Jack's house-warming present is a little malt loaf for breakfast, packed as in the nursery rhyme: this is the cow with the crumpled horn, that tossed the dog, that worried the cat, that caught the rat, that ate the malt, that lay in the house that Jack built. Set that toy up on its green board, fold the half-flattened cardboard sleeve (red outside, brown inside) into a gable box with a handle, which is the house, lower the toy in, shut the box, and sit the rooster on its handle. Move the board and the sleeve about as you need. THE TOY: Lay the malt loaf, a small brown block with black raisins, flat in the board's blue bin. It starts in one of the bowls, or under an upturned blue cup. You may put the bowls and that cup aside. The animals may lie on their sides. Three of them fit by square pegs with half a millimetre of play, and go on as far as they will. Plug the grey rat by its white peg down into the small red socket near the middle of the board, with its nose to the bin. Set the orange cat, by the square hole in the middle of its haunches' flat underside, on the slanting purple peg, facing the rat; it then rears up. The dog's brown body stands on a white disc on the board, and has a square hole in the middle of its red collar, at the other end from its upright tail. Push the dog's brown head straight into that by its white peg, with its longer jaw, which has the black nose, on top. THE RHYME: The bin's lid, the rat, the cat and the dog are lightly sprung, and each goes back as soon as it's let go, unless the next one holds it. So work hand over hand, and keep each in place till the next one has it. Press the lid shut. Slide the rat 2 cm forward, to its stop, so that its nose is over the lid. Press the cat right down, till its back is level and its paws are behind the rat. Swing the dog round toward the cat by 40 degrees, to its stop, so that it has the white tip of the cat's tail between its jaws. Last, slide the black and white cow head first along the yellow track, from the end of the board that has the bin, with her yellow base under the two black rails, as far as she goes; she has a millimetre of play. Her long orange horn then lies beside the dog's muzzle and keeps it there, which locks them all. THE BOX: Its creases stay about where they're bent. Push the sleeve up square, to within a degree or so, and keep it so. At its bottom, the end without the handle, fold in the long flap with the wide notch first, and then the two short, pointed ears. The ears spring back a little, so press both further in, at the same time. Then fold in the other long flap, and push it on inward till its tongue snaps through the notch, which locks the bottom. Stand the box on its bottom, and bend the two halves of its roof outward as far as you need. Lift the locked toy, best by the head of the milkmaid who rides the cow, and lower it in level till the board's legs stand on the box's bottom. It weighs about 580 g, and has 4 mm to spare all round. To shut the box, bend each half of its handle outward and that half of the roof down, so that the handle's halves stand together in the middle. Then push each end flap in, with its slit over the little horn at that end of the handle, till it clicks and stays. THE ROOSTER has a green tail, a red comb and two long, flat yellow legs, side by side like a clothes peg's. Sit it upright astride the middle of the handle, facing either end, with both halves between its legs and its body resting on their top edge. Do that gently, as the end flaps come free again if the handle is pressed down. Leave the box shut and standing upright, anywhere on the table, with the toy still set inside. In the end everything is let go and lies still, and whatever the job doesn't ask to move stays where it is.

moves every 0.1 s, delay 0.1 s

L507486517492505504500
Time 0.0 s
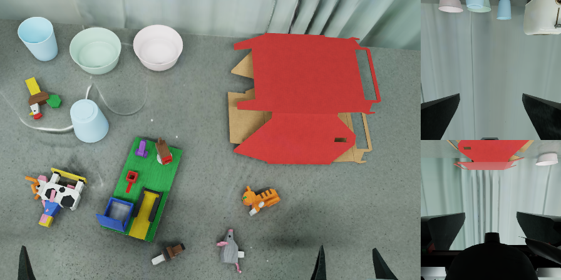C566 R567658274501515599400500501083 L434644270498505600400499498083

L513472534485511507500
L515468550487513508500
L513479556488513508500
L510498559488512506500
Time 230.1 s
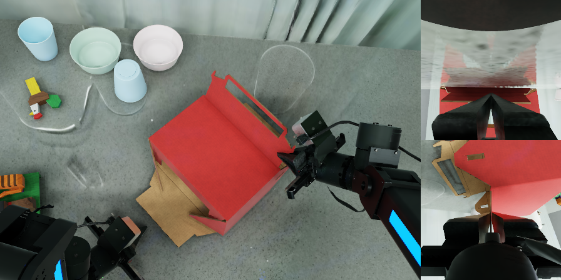C566 R547677319438564546430482431003 L483708292566548558434500575000

R507506495
R506506496
R505506497
R505506497498502498499
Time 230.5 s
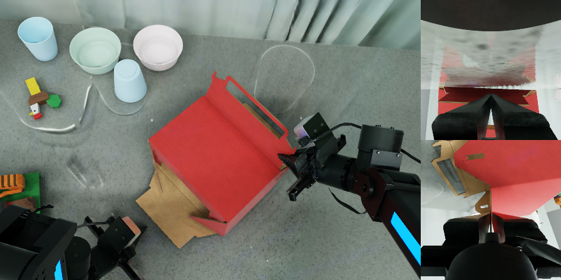C566 R548677318437563546431482430003 L483708292566548558434500575000

R505506497498502498499
R505506498498502498499
R505506498498502498499
R505506498498502498499
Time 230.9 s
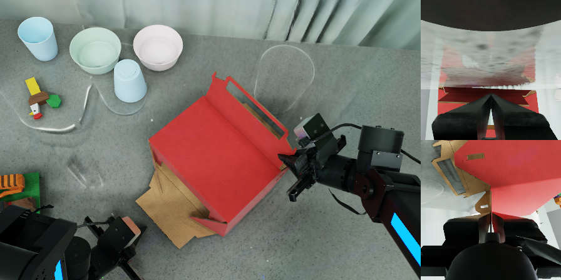C566 R548677318437562546431482430003 L483708292566548558434499575000

R505506499498502498499
R505502499498501498499 L510498490497499502500
R504497499498501498499 L520496479494498505500
R504498499498502498499 L517496482495498505500
R504498501 L515498482494496505500
R504498503 L517497479493495507500
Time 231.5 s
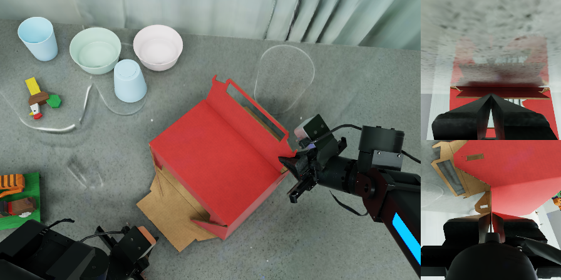C566 R548677316437564544431480431003 L489706285561555557432500573000

R503498503 L515497482495498505500
R503498503 L514500486496497504500
R503498503 L516500488497496503500
R503498503 L517498489498498501500
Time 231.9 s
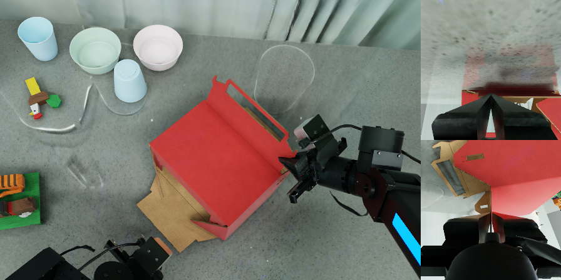C566 R548677316438565544430480431003 L497705277557561554431500573000

R503498503 L514500496
R502498503 L513501501
R502499503 L514500502
R502499502 L508502501
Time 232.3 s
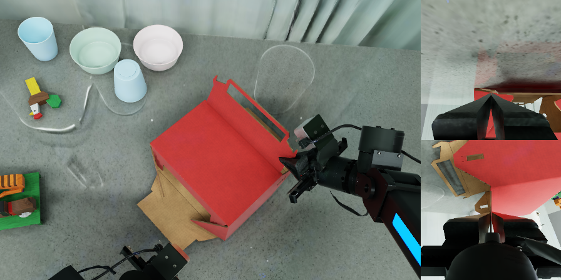C566 R548677316438565544430480431003 L503705277557562554431500572000

R501498502 L504503503
R500499502 L503503505
R500499502 L504503506
R501499502 L504503506
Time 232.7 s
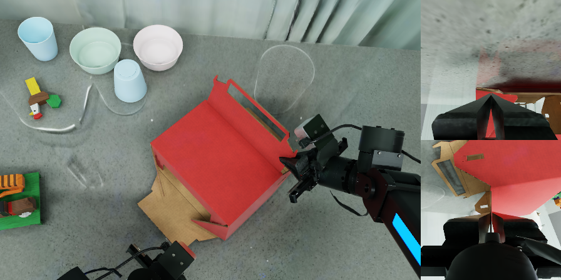C566 R548677316439565545430481432003 L505705278557562555430500572000

L504504506
L503503506
L501503503
L499502501
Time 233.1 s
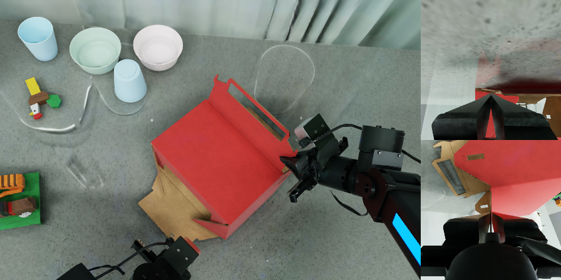C566 R549677317439565545430481431003 L507706280557562554430500572000

L499502501
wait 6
L497500503
L495500506
L494500506
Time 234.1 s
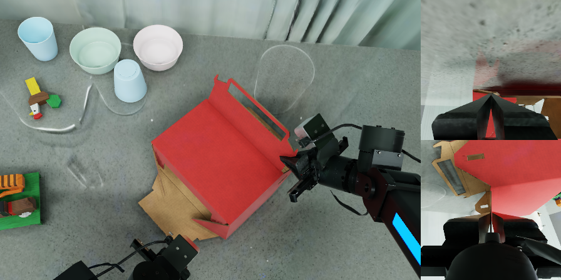C566 R549677317439565545430482431003 L505707281555562555429500570000

L496500504
L496500504
L495500506
L493500507
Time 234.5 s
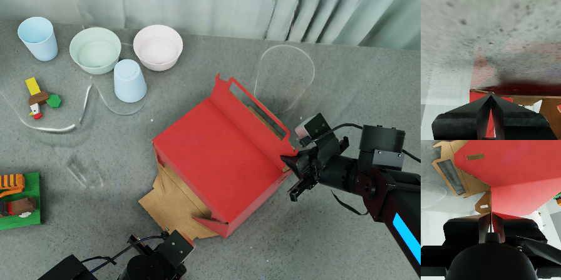C566 R549677317439565546429482432003 L504707282557562553431502572000

L492500508
R498500498 L494500506
R498500498 L496499504
R498500498 L497499504
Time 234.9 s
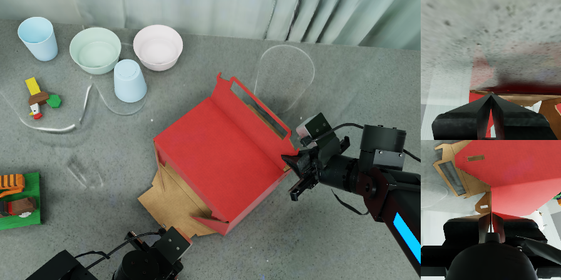C566 R549677317440565546429482432003 L503707283557562553431502572000

R498500498 L497499504
R498500498 L497499504
R498500498 L497499504
R498500499 L497499504
R498500499 L498499503
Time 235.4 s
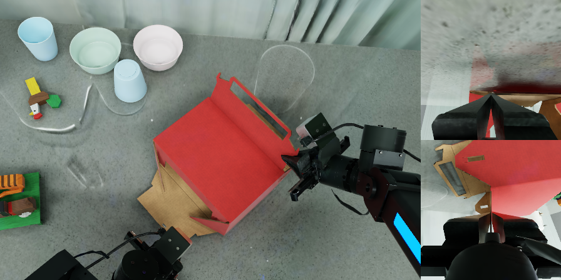C566 R549677317440565546429482432003 L503707283557563553431502572000

L498499503
L499499502
hold
L505499495499503499500
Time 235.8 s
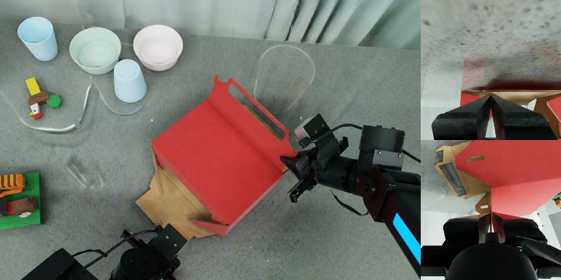C566 R549677317439565545430482431003 L501707285554563556428499570000

R501499501 L505499495499503499500
R501500501 L504500497
L502501498
hold
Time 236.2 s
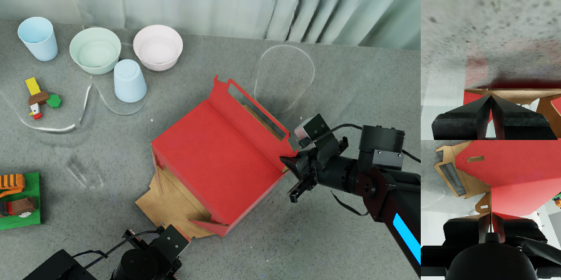C566 R549677317439565545430481431003 L502706285556562555430500571000

hold
hold
hold
hold
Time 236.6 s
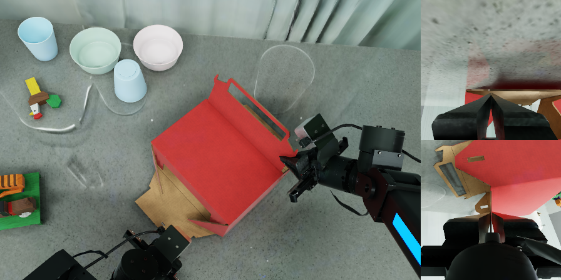C566 R549677317439565545430481432003 L502707284556563554430500572000

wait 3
L499500500
R500500499 L498500501
L498500501
L498500502
R500501500 L500499497
R501501501 L502499492
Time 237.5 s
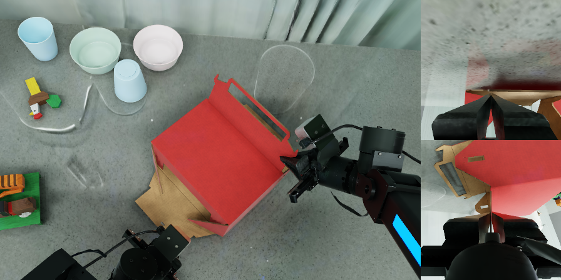C566 R549677317439565545430482431003 L502707284556563554430500572000

L494498487
L485497484
L476498495503499497500
L473499506505500495500
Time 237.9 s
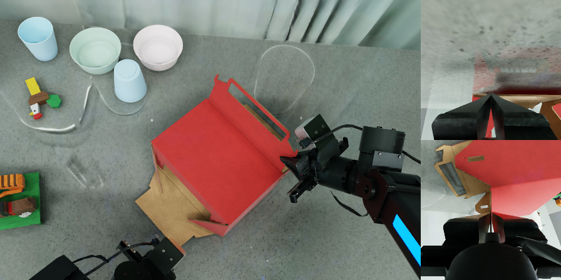C566 R549677317439565545430482431003 L498707278556564553431500572000

L476500515507501493500
L483499517507503494500
L488498516507503494500
L493498509504502497500
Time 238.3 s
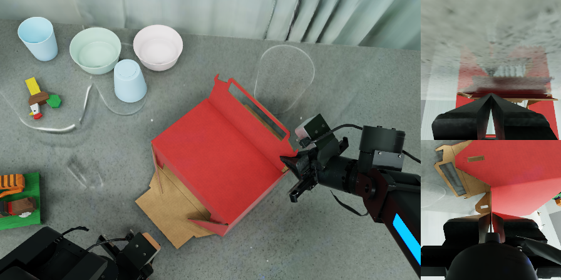C566 R549677317439565545430481431003 L489708285561555557431500573000

L494499506503502497500
L495499507503502497500
L493500508503501498500
L495500506502501498500
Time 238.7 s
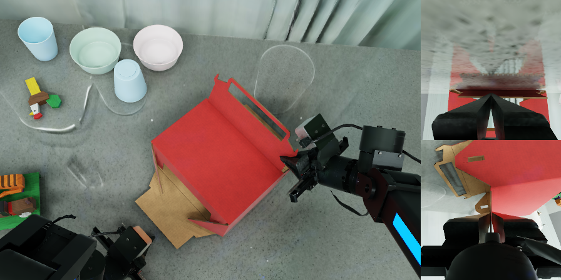C566 R549677317439565545430481431003 L486708287563551558432500574000

L495500505502501498500
L494500505
L494500506502501498500
L496501504
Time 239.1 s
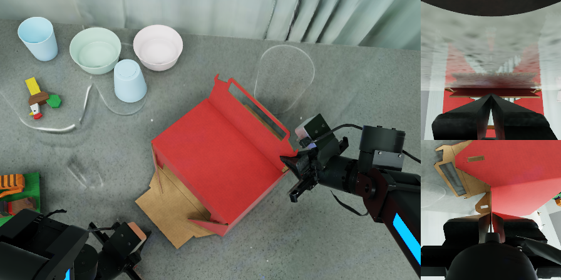C566 R549677317439565545430481431003 L484708290565549559433500574000

L498501501
hold
hold
hold
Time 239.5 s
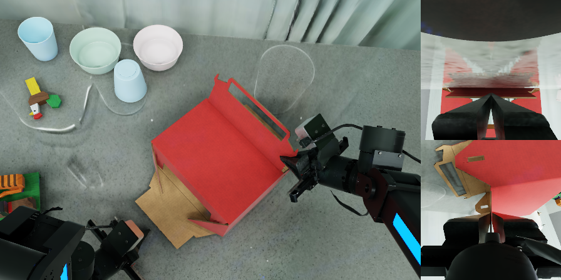C566 R549677317439565545430481431003 L484708290565548559433500575000

L505502505501500499500
L512503510502501498500
L515501512
L514499512
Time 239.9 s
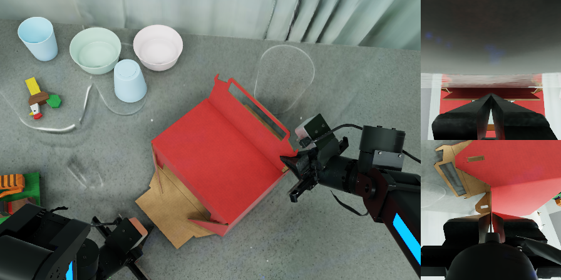C566 R549677317439565545429482432003 L487709292567546559434499576000

L510490509
R497500498 L508479506
R495500497 L510474508
R496500497 L511480510
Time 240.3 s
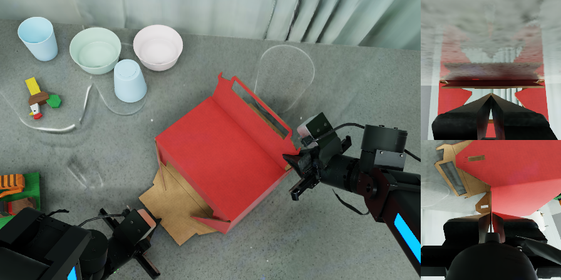C566 R550677318441565547428483432003 L490704296567545559435499576000

R496500497 L513487512497498501500
R498500498 L515489514497498501500
L516492515
L516493517
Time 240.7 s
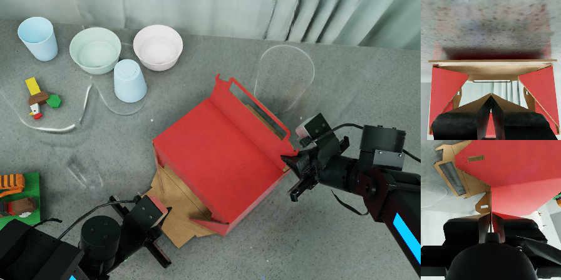C566 R549677317439565546429482432003 L497697301567546558435499576000

L517496517500499499500
L517497517502499497500
L516501516504499494500
L515501516507498491500
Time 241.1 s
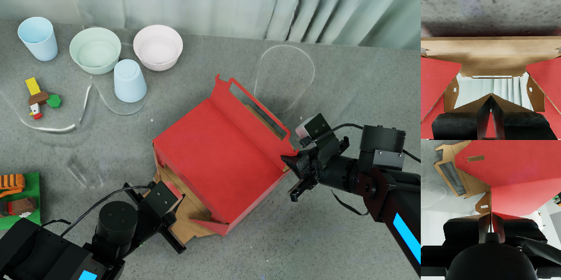C566 R549677317439565545429482432003 L503696307568543559435499576000

L514500515507498491500
L513498514506499493500
L508497509503499496500
L507500507502499497500
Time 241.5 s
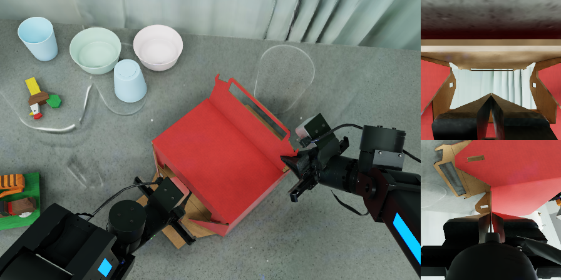C566 R549677317439565545429481432003 L507697311571533562435499576000

L507502508502499497500
L507502508501499497500
L504500505
L504500505501499499500
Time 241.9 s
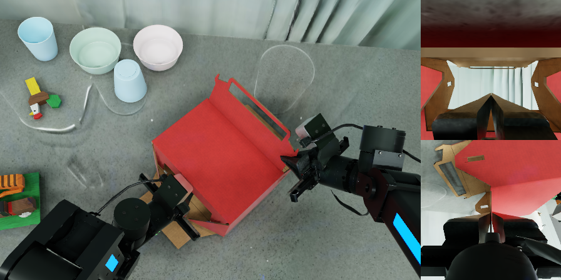C566 R549677317439565545429482432003 L510697314572529563435499576000

L505502506501499498500
L506502506
L505502506501499498500
L504501505
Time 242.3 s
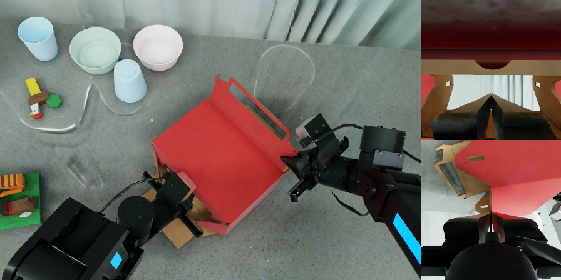C566 R549677317439565545429482432003 L512698316573526563435499576000

L502501503
hold
hold
hold
L489501491
